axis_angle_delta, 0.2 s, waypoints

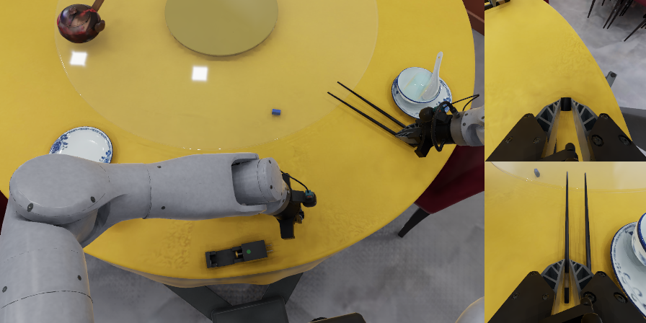R 435 -464 20, 41 42 -81, 72 -69 0, 5. L 278 -148 30, -8 -46 -88, -99 17 1, 17. Camera 104 19 856, 37 -7 -93, -19 -98 0

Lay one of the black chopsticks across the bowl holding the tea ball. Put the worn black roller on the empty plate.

right position: -0.6 -0.4 1.5; rotation: -0.28 0.27 0.92 1.5; gripper: 0.0
left position: 0.9 1.1 4.1; rotation: -0.58 -0.80 0.16 0.5; gripper: 0.4
